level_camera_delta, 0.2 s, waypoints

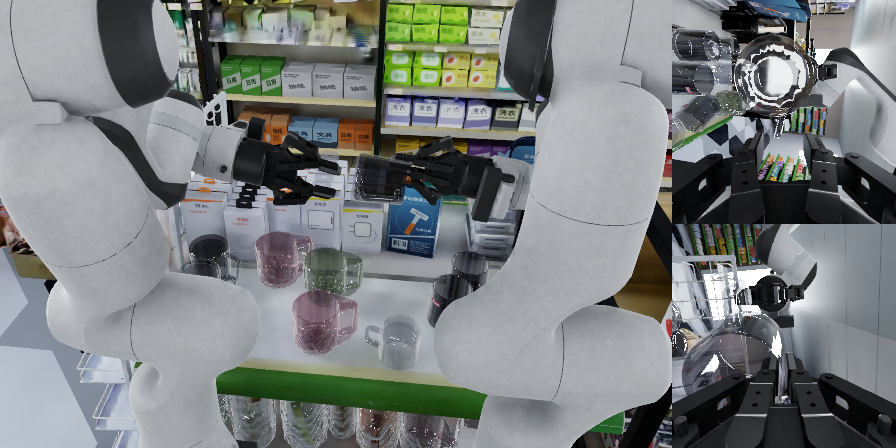R 115 498 887, -98 -15 11, 16 -98 10, 7. L -14 502 840, 97 21 -11, 21 -98 2, 37. Camera 838, 0 58 82, 100 0 0

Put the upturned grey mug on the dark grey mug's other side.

R503478505508502507493 L504491499505501495500
